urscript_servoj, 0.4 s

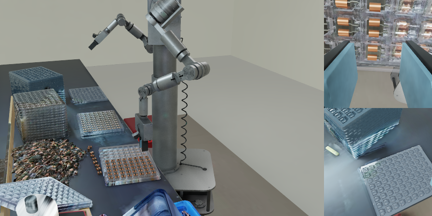R joints 122 -86 71 101 -3 -87 -161, 528 -414 404, 72 -3 -69, -1 -100 3, 82. L joints -45 -64 109 -113 -4 62 -52, 98 491 84, 1 0 -100, 36 -93 0, 31. Torso joints 176. Base. Camera -63 2133 885, 4 -94 -34, -100 -4 0
servoj([2.1307, -1.5043, 1.2333, 1.7685, -0.0447, -1.5238, -2.8110]) # right
rq_move(0) # right
servoj([-0.7926, -1.1130, 1.9063, -1.9721, -0.0658, 1.0888, -0.8992]) # left
rq_move(159) # left
set_torso([0.176])
set_base([0.000, 0.000, 0.0000])

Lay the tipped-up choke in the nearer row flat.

servoj([-0.7906, -1.1114, 1.9028, -1.9761, -0.0721, 1.0965, -0.8987]) # left
rq_move(161) # left
set_base([0.000, 0.000, 0.0004])
